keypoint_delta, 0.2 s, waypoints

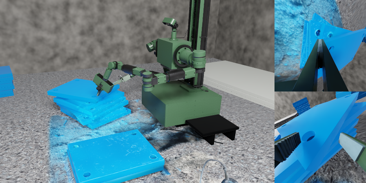R -215 720 2193, -87 37 -32, -21 31 93, 86. L -300 659 1750, -41 87 28, -77 -49 40, 0. Camera 965, 0 34 94, 100 0 0

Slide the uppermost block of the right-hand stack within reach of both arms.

R500500500499501504501498496 L488502505496498504504502500
